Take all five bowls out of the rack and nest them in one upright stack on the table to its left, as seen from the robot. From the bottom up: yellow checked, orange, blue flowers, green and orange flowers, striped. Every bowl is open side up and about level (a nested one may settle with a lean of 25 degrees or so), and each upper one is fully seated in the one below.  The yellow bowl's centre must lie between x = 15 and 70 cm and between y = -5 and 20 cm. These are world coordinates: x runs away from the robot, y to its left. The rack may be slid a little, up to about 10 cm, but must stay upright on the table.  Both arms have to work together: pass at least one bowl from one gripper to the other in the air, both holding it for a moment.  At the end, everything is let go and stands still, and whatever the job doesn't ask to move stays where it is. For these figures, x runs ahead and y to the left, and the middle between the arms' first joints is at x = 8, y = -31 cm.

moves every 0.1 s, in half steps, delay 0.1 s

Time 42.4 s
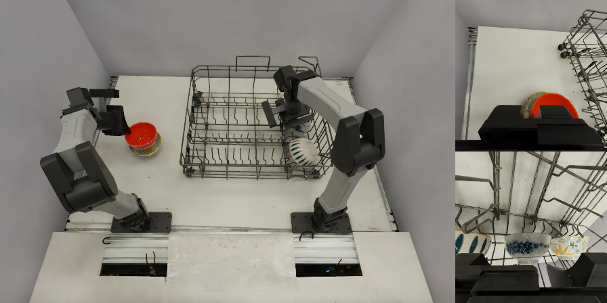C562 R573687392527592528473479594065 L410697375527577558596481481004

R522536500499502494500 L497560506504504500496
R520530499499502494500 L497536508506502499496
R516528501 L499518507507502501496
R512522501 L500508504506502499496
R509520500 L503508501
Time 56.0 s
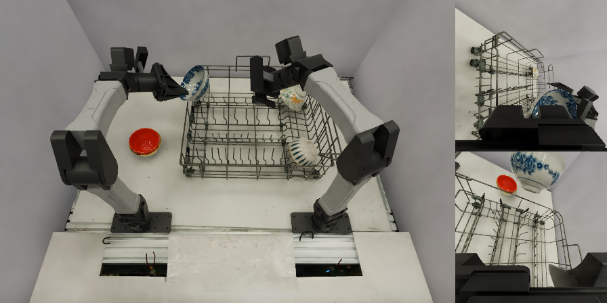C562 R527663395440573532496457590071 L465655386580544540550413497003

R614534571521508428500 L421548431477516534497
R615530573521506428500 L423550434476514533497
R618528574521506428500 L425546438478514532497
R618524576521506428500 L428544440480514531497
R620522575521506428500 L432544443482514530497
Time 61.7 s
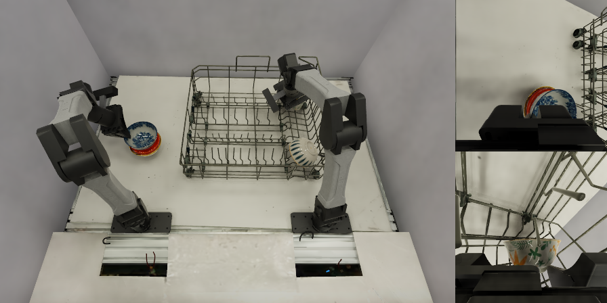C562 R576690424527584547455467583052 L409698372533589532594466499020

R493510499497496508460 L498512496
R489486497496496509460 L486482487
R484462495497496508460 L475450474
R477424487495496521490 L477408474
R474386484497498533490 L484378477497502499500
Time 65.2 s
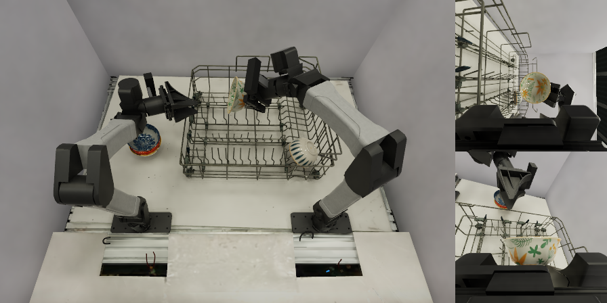C562 R515661386427559535517466593052 L478657375593510537509400502040

R461422491519498528490 L521496518499490489500
R465422493521498527490 L518498518500492491500
R467424493520498526490 L518502518498492492500
R469426492520498526490 L519506515498492492500
R471424492519498524490 L518508513496492493500
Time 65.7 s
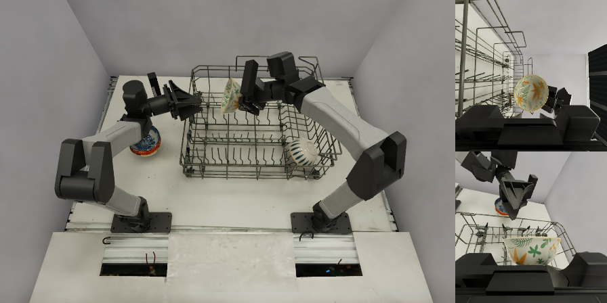C562 R510660384424554536520467592052 L482655376593504538504400501040

R478424496520498521490 L513508511495494494500
R483424498521498518490 L506508512495494496500
R487426498520498517490 L504510512496494497500
R489428497520498517490 L504512512497494499500
R489428497519496515490 L504514512496494500500
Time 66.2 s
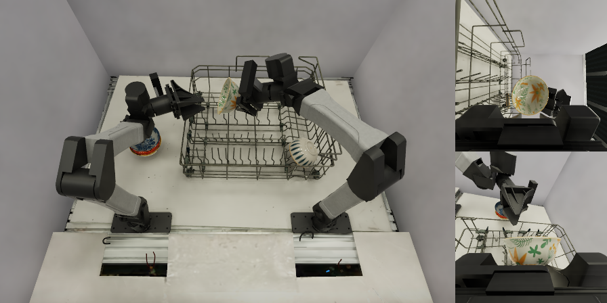C562 R509660384423552536521468592052 L483655377592502538501400501040

R489430497519496515490 L505512509496494500500
R490434498518496513490 L503510505
R491448500514496510490 L501504502
R492470502508498507490
R495488503
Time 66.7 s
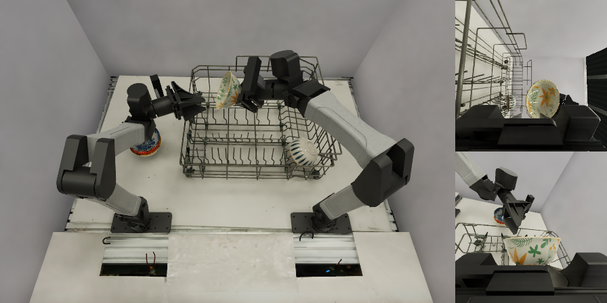C562 R508651383419544539522461589052 L483657378591503541501400503040

R497496504
hold
hold
R499504503
R501508502
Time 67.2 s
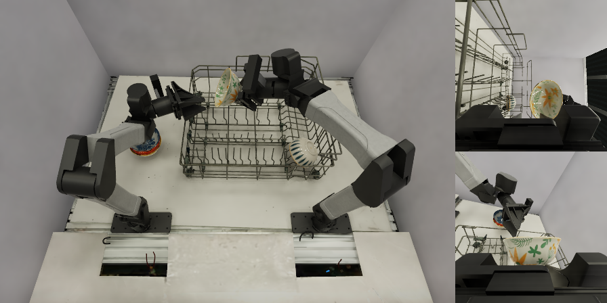C562 R507650383419543540523461589052 L483657378591503541501400503040

R501510502
R501510502
R501508502
R500508500
R501508502
R501508502
R501508502
R500506500
R502504499
hold
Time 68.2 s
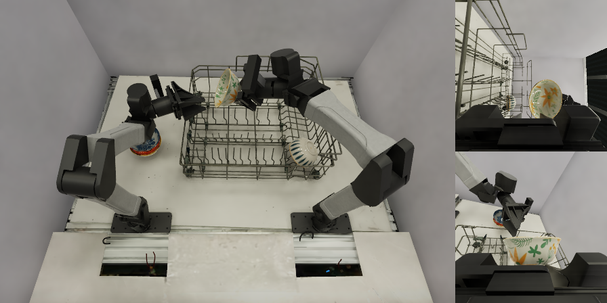C562 R507651383419543539522461589052 L483657378591503541501400503040

hold
L518500513501504497500
L533502524500508496500
L543502531501512493500
L532490526503508494500
L526476520508504494500
L524470517509500495500
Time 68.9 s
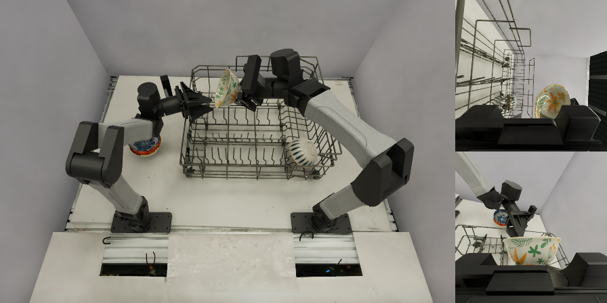C562 R507651383419544539522461589052 L489661381593503536500400507040

L527472517507500496500
L525480518
L521486518
L519488519
L519488519
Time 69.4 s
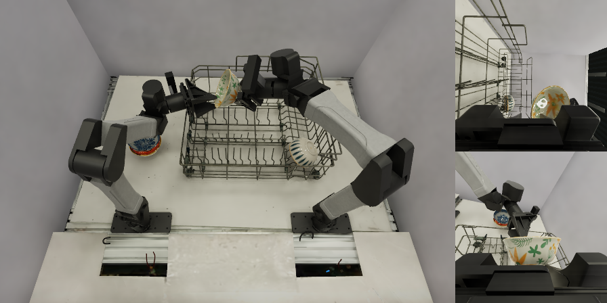C562 R507651383419544539522461590052 L494659382594501535499400505040

L515488517
L510488515
L506488512
L504488512
L503486510504498498460
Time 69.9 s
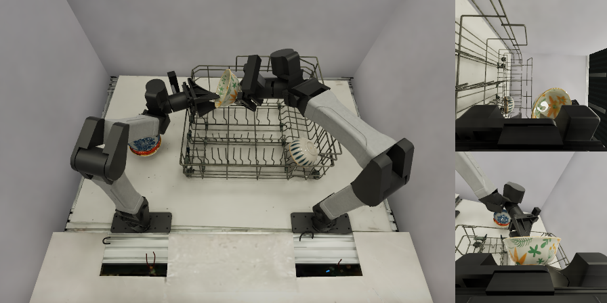C562 R507651383419544539522461590052 L495659383594501535499400505040

L500488509504498498460
L501488506504498498474
L500494504
L500494504
L500494504
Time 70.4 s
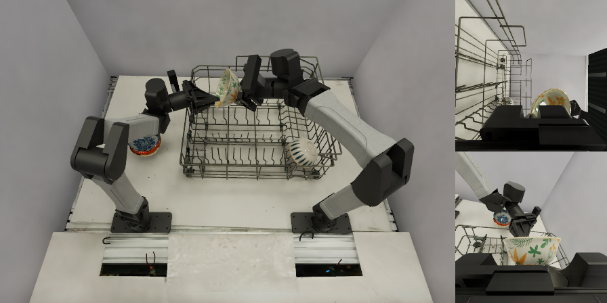C562 R507651383419544539523462590052 L495658383593500536499400504003

L500494504
L500494504
L500494504
L500494504
L499494503
L499494503
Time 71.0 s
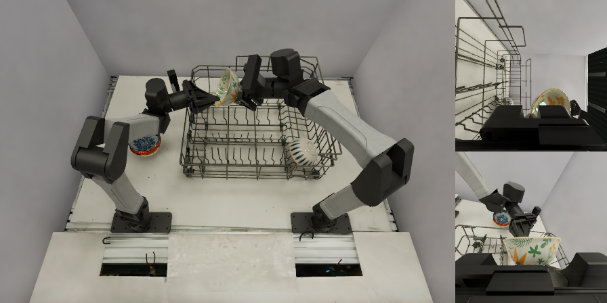C562 R508651384419543540523461589052 L495658384593500536499400503003

L501496502
L499496503
L499496503
L501496502
L500496500
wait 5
R501502497500498500516
R503500496500498500516
R503500496500500500515
hold
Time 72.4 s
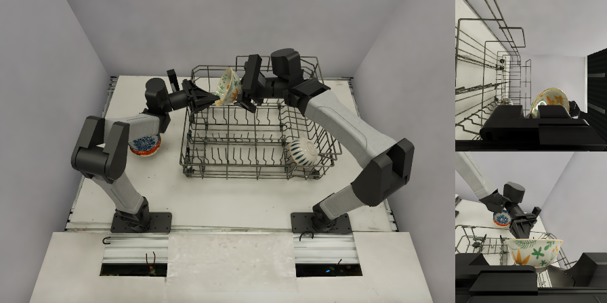C562 R508651384419543539523461589068 L495658385593500537498400504003

R529516494495510496500 L480500492501502511498
R554532490492518493500 L459502490501502520498
R554534490492520493500 L461502486500504518498
R554536490488530490500 L449500484502504521498
R554538495482542487500 L445506477500506527498
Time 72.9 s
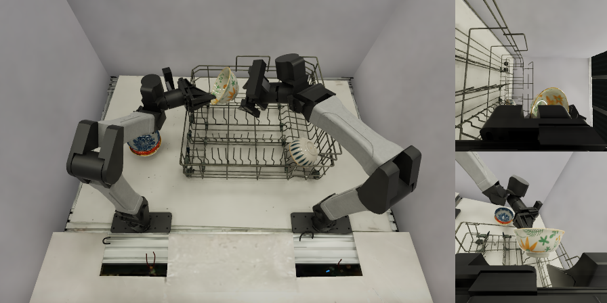C562 R512652380421544542526461589067 L490657386591506540505400503002

R559546492477552482500 L439512469499510532498
R563550487474558480500 L432510465499510532498
R562554481474560480507 L430514462497512533498
R566556479473562478507 L431520455494512532498
R571558481473564478506 L434522451492514531498
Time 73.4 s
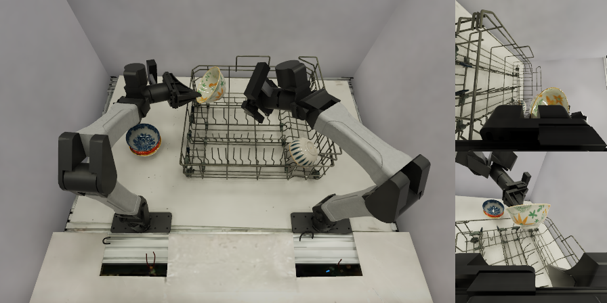C562 R519655377438554556546467582073 L477657387587524543526403501002

R573556480473564478500 L436520446492514531498
R575554479473564478500 L437516445492514529498
R574550477475564477500 L437514445492514529498
R573544476477564478500 L436516447492512529498
R571538476477564478500 L436518450492510527498
